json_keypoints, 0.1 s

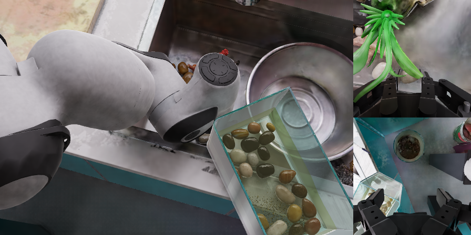R 333 -306 500, -1 -1 -100, -100 0 1, 85. L 549 20 30, -8 -6 -99, 52 -85 0, 32. Camera 297 -77 1031, 24 17 -96, 59 -81 0
{"right": {"points": [333.6, -304.3, 620.4, 385.3, -305.8, 500.1, 280.4, -306.0, 500.8]}, "left": {"points": [559.2, 26.3, 149.2, 562.5, -2.5, 29.9, 535.5, 41.6, 29.7]}}

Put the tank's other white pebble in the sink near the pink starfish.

{"left": {"points": [559.8, 25.5, 148.3, 566.6, -9.1, 29.1, 532.7, 46.3, 28.7]}}
